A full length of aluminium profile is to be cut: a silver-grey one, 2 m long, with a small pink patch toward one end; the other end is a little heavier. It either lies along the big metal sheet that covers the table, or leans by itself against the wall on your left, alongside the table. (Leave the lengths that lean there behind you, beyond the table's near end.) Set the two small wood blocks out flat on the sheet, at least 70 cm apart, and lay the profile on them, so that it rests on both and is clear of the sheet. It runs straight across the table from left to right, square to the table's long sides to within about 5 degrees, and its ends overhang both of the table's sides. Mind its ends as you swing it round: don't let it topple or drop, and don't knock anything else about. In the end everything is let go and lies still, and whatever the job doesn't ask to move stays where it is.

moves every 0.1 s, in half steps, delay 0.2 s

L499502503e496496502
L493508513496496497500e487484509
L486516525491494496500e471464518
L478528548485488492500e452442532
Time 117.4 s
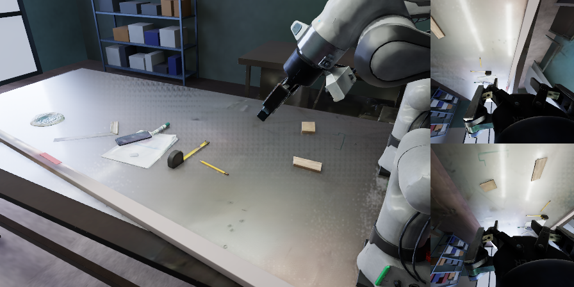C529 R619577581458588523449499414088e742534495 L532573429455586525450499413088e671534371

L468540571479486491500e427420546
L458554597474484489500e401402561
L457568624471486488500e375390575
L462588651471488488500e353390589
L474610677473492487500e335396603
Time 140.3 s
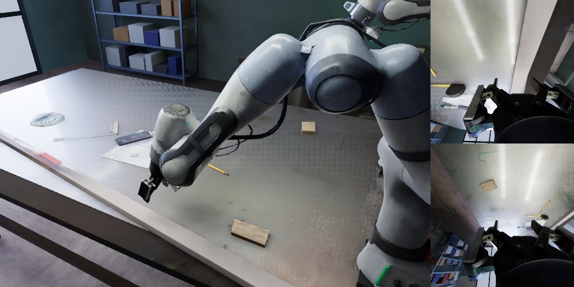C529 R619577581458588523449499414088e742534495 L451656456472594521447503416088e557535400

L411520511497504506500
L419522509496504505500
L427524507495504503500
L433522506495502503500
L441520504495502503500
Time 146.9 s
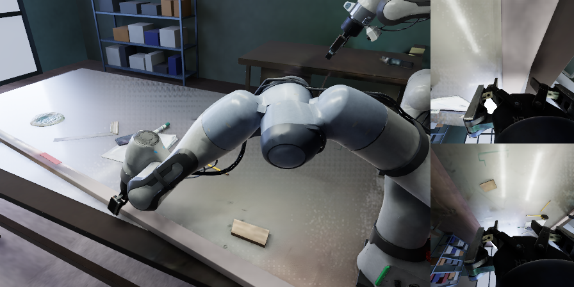C529 R619577581458588523449499414088e742534495 L425675462465591524444500417088e541564404

L506500499
L505500497
L505500497
hold
hold
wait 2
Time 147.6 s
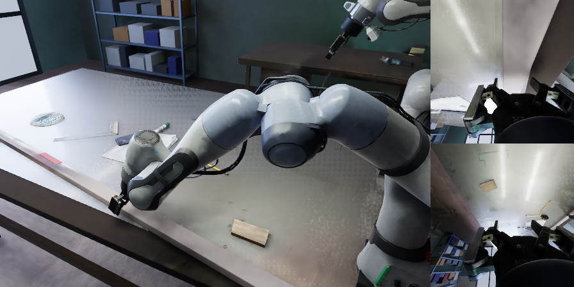C529 R619577581458588523449499414088e742534495 L426675462466591524444500417088e541564404

hold
hold
L498500501500500500460
L498500501500500500460
L498500501500500500460
L498500501500500500460
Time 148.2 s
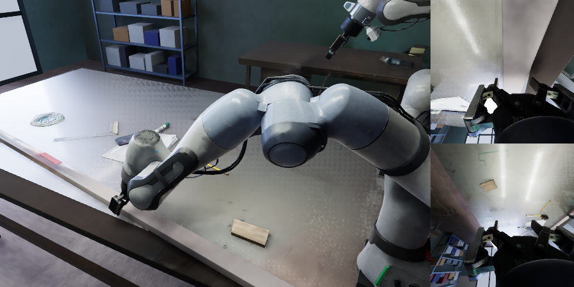C529 R619577581458588523449499414088e742534495 L426675462466591523444500417069e541563404

L498500501500500500460
L498500501500500500460
L498500501500500500460
hold
hold
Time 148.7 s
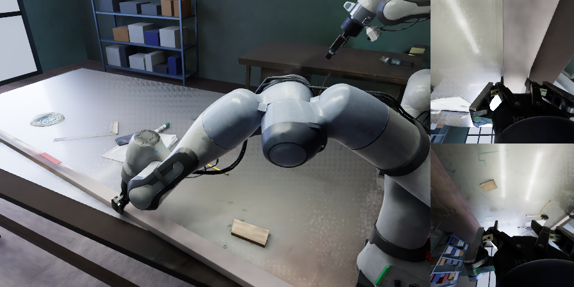C529 R619577581458588523449499414088e742534495 L426675462466591523444500417058e541562403

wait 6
L502498499
L506494494
L525492482
L543488470
L568486453
L588486440
L590488439
L598488437
L601488438
L600488440
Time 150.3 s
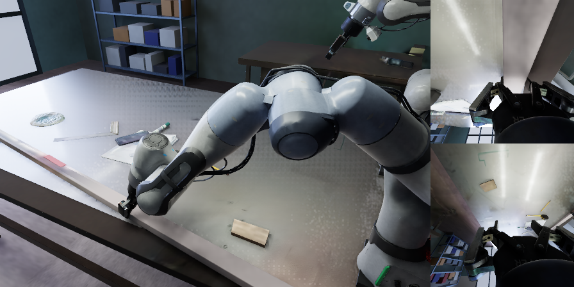C529 R619577581458588523449499414088e742534495 L436674454466591523443500418058e544555399

L602488440
L603488439
L602486441
L602486441
L603486439
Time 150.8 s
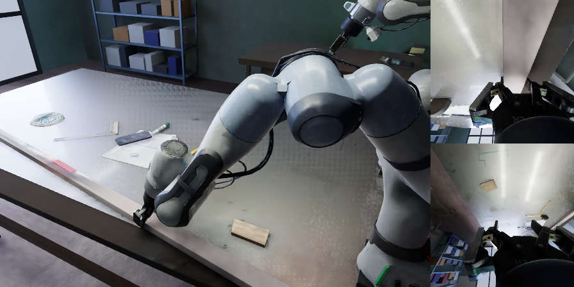C529 R619577581458588523449499414088e742534495 L450674444466591523443500418058e550545393

L600486440
L602486440
L602486440
L598486441
L596486442
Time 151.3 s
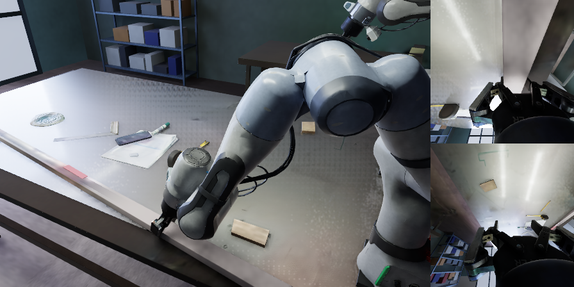C529 R619577581458588523449499414088e742534495 L465674434467591523443500418058e556538388

L589488446
L580488451
L569488459
L558488465
L550490471
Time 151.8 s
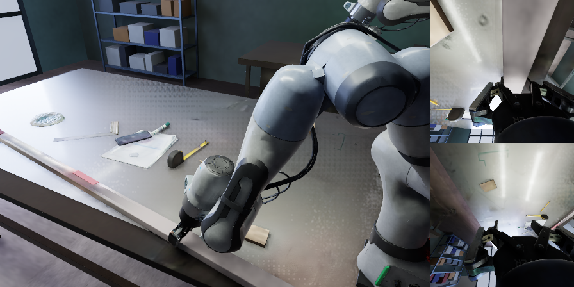C529 R619577581458588523449499414088e742534495 L478674426467591523443501418058e561533384

L543492475
L539492479
L534492480
L534494480
L533496478
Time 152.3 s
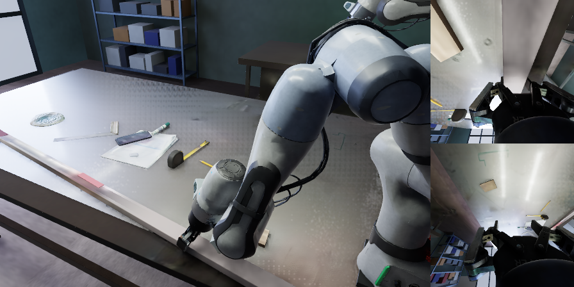C529 R619577581458588523449499414088e742534495 L483674423467591524443501418058e564531383

L533498478
L530498480
L526498482
L526498484
L524498485
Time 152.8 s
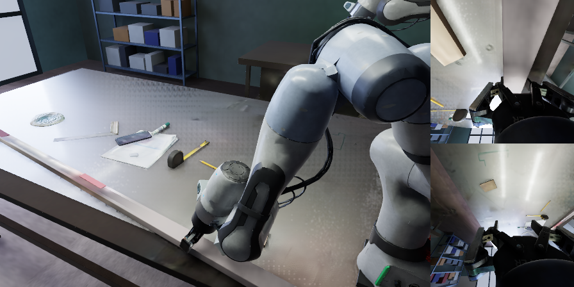C529 R619577581458588523449499414088e742534495 L485674422466591524443501418058e565530382

L520498487
L515498490
L506498494
hold
hold
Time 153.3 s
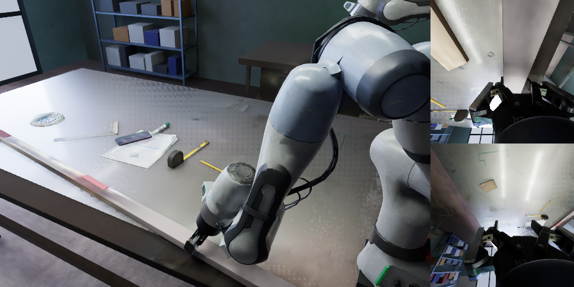C529 R619577581458588523449499414088e742534495 L488674420466591524443500418058e566529382

hold
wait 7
L496498500498500501530
L496498500498500501530
L496498500498500501530
L496498502500500500522
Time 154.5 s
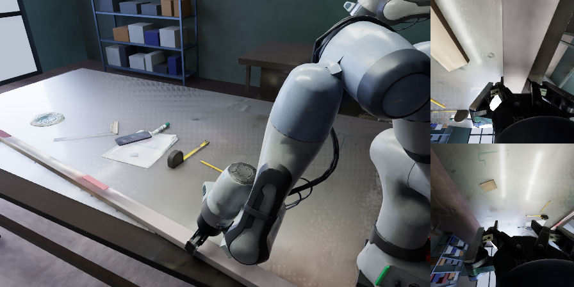C529 R619577581458588523449499414088e742534495 L488674419466591524443500418066e566529382

L499500507500500500509
L500500509
L500502509
L498502505
hold
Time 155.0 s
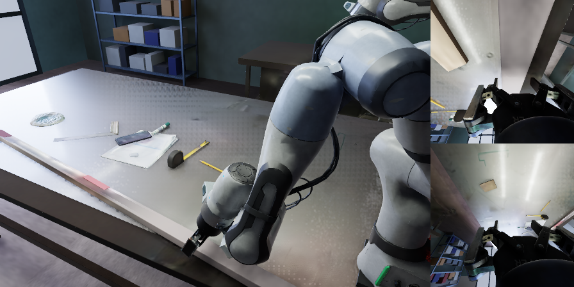C529 R619577581458588523449499414088e742534495 L488674419466591523443500418088e566529383

hold
hold
hold
hold
hold
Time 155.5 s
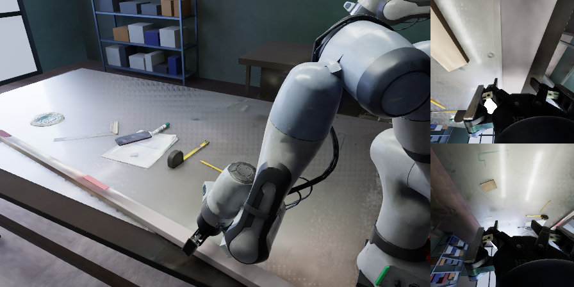C529 R619577581458588523449499414088e742534495 L488674419466591523443500418088e566529383

L494490506
L489480508
L471462522
L454448533
L437446543
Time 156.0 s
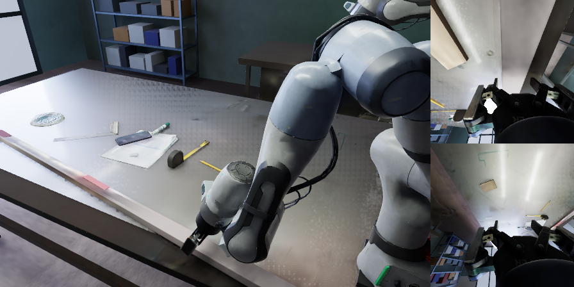C529 R619577581458588523449499414088e742534495 L486673421466591523444500417088e566528383

L427452546
L425462546
L422476550
L419486556
L416496563
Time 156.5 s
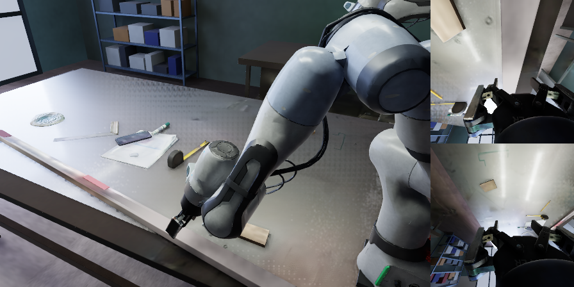C529 R619577581458588523449499414088e742534495 L474663428465591521444498417088e567528385

L431508554506500499500
L429512554508500498500
L425514551508500498500
L415512554505498497500
L429512545505498497500
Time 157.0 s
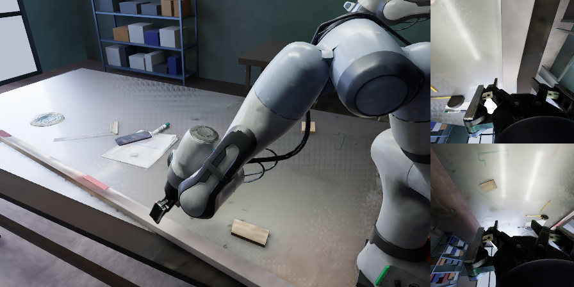C529 R619577581458588523449499414088e742534495 L462660437465591521443497418088e563531388

L425512551
L423510552
L414510555
L428512543
L424514545505498497500
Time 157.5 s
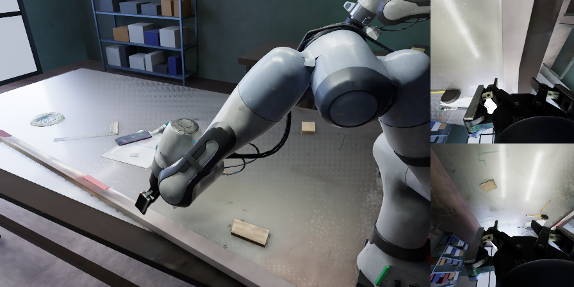C529 R619577581458588523449499414088e742534495 L450658446465591521443497418088e557536391

L421516547505498497500
L416514547505498497500
L427514541506498499500
L434516537506498499500
L441520529505498497500
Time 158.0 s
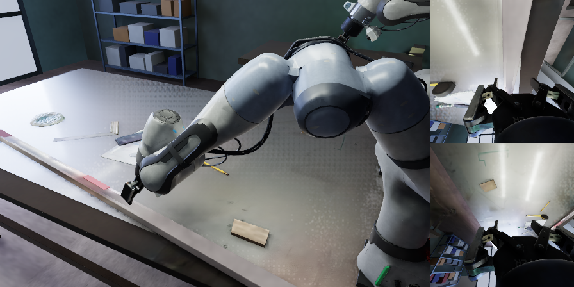C529 R619577581458588523449499414088e742534495 L438656455465591521443497418088e551543395

L447520524505498497500
L452518521505498497500
L457518518
L464520512
L469520510
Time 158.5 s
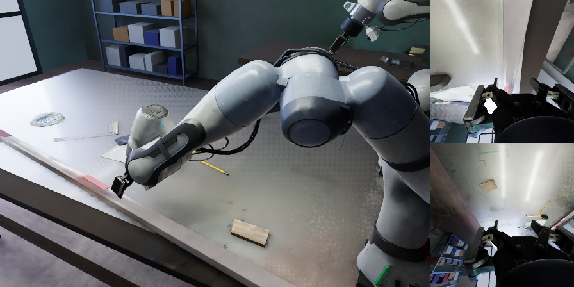C529 R619577581458588523449499414088e742534495 L431655460464591521444497417088e547549398

L470522507
L472522506
L472522508
L478522505
L482522500
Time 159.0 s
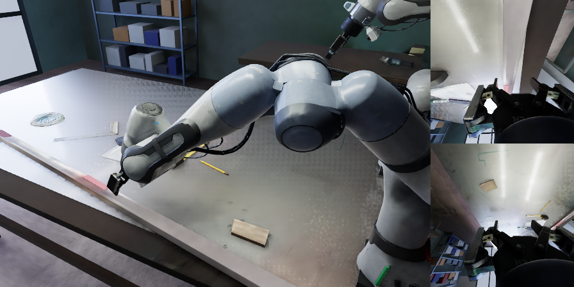C529 R619577581458588523449499414088e742534495 L427655463464591521444497417088e546552400

L486522499
L488522495
L490522494
L490522494
L491522496
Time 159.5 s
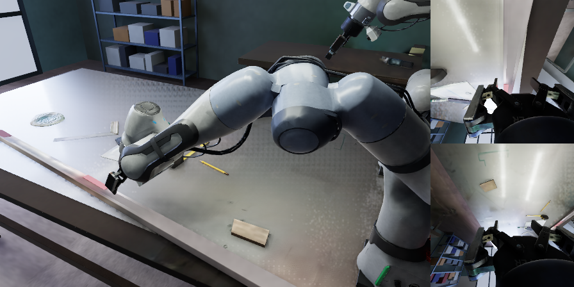C529 R619577581458588523449499414088e742534495 L426655463464591522445498417088e545554400

L492516498
L496508500
hold
L501494502
L504492503
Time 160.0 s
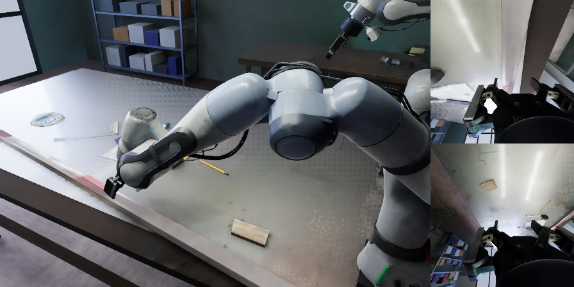C529 R619577581458588523449499414088e742534495 L424659463465591523444500417088e544556400

L504494503
L505494502
L504496500
L505496497
L504498495
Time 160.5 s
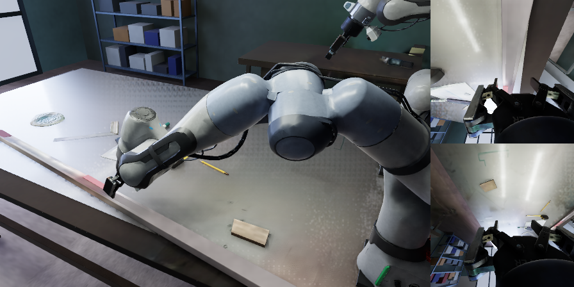C529 R619577581458588523449499414088e742534495 L424658463465591523444500417088e543556400

L504498495
L504498495
L504514495
L504530495
L505552497
L502566499
L498570501
L493566504
L490556507
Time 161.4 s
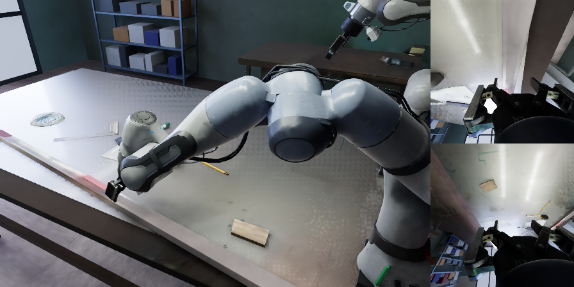C529 R619577581458588523449499414088e742534495 L426663462467592523444501417088e543558400

L486542507
L483532507
L481528508498502505500
L480528506498502505500
L480532506498502505500
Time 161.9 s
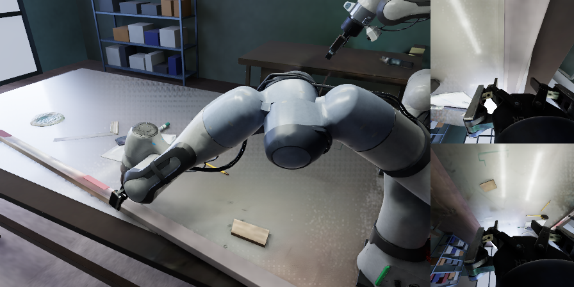C529 R619577581458588523449499414088e742534495 L427670462468592524444502417088e541561400

L480534506498502505500
L480532506498500505500
L480526506499500507500
L479520507498500508500
L480516506498500508500
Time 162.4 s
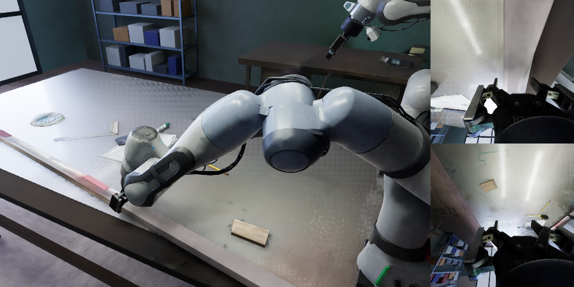C529 R619577581458588523449499414088e742534495 L427673462469592524444502417088e541563400

L481512508497502506500
L481512508498500505500
L485512506
L488512502
L493508499
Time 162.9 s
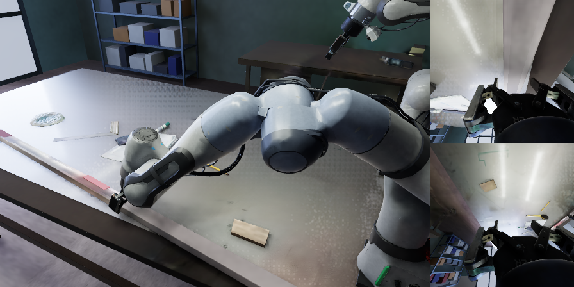C529 R619577581458588523449499414088e742534495 L426674463467591524443501418088e540565401

L497502499
hold
L502494499
L503494501
L504496500
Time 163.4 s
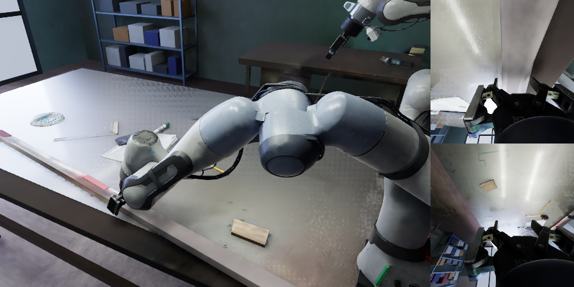C529 R619577581458588523449499414088e742534495 L424675463466591523444500417088e540567402

L504496500
L504498500
L505498497
L505498497
L505498497
L505498497500502500460
L505498497500502500460
L505498497500502500460
